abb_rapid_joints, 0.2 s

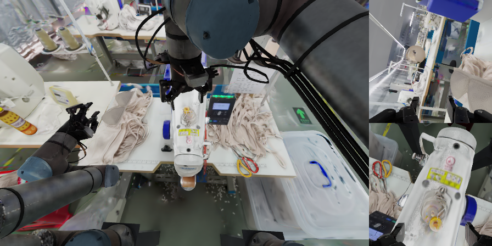R joints 114 -88 75 -76 -90 4, 397 17 414, -1 0 -100, -34 94 0, 88. L joints 94 -86 148 -231 -96 -100, 483 438 288, 98 -3 -19, -19 -20 -96, 44. Camera 77 -1 754, 59 5 -81, 4 -100 -3
T_ROB_R: MoveAbsJ [113.6,-88.4,74.8,-75.5,-89.9,4.0], vmax, fine, tool0;
T_ROB_R: g_MoveTo 87.6;
T_ROB_L: MoveAbsJ [93.7,-86.1,148.3,-231.2,-95.9,-100.1], vmax, fine, tool0;
T_ROB_L: g_MoveTo 44.1;

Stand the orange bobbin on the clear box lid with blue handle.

T_ROB_R: MoveAbsJ [113.8,-88.9,77.6,-78.0,-89.8,4.4], vmax, fine, tool0;
T_ROB_L: g_MoveTo 43.7;
